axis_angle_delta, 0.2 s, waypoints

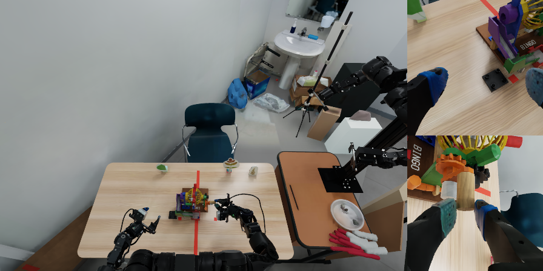R 338 -126 149, 52 75 -41, 64 -2 77, 15. L 270 206 193, 76 -48 -44, -53 -85 1, 75. Camera -68 -62 1273, 62 0 -78, -1 -100 -1

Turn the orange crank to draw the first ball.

right position: -0.7 0.1 -0.2; rotation: -0.21 0.84 -0.50 0.2; gripper: 0.0
left position: 0.0 0.0 0.0; gripper: 7.5
